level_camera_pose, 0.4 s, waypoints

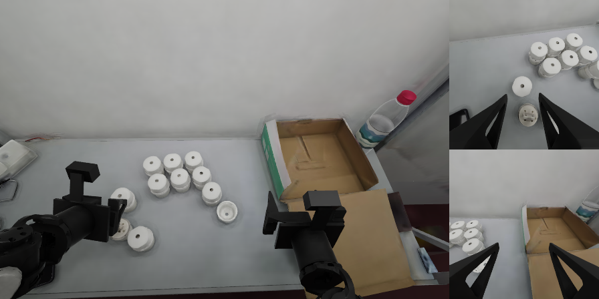R 149 416 157, -1 36 93, 100 -2 1, 89. L -234 471 161, 11 77 63, 99 -2 -15, 57. Camera 565, 2 84 54, 100 -3 0
R537604289499536593600498501089 L441618290511577563599498485057

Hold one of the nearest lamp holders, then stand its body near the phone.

L442626295510577563599499485058
